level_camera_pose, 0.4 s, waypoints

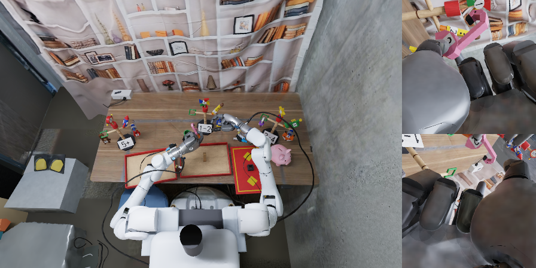R 40 1071 623, -85 51 -10, 0 -18 -98, 39, tips -40 -140 234, -38 -188 234, -9 -140 134, 11 -142 126, 27 -153 114. L -53 1173 639, 15 21 97, 83 -55 -1, 12, tips -36 158 224, -36 177 224, -13 148 138, 9 151 137, 24 157 120. Camera 1416, -2 88 47, 100 2 0
R510768406415551490500482402039t500500500i500500500m500500500r500500500l500500500 L487793410515521597583445499012t500500500i500500500m500500500r500500500l500500500

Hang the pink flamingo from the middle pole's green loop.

R536772401422559522491524403037i500501500 L479810436520516597595474484000
